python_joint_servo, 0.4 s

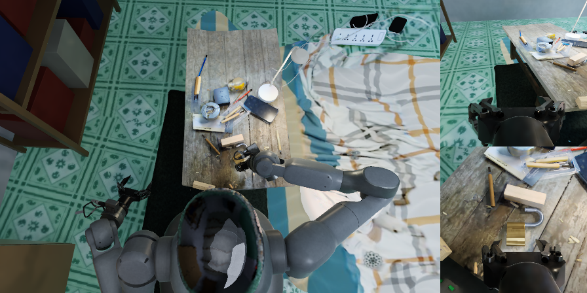R joints 11 34 -66 125 118 -40 54, 381 -111 50, 30 19 -93, 54 -84 0, 74. L joints 110 -82 -75 -135 -12 34 47, 290 337 113, 77 -22 -60, -26 -97 2, 97. Camera 39 0 1255, 33 0 -95, -1 -100 0
right.servo_j([0.193, 0.590, -1.150, 2.175, 2.067, -0.697, 0.945])
right.gripper.move(0.074)
left.servo_j([1.919, -1.423, -1.303, -2.353, -0.213, 0.590, 0.822])
left.gripper.move(0.097)

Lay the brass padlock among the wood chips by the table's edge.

right.servo_j([0.264, 0.632, -1.227, 2.155, 2.100, -0.673, 0.948])
right.gripper.move(0.073)
